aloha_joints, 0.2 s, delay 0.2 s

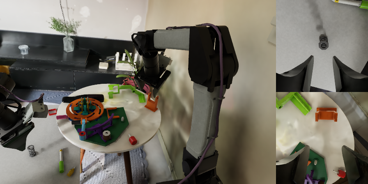R joints 13 104 85 -56 22 59, 379 -257 123, 33 -31 -89, -74 -67 -4, 63. L joints -14 84 40 -30 25 57, 240 206 25, 15 -47 -87, -96 -28 -2, 38. Camera -269 -20 560, 80 -24 -55, -21 -97 11
[-0.237, 1.459, 0.691, -0.520, 0.432, 0.999, 0.44, 0.233, 1.810, 1.488, -0.976, 0.388, 1.024, 0.73]

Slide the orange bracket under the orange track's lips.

[-0.237, 1.459, 0.691, -0.520, 0.432, 0.999, 0.44, 0.166, 1.915, 1.574, -1.019, 0.308, 0.978, 0.74]
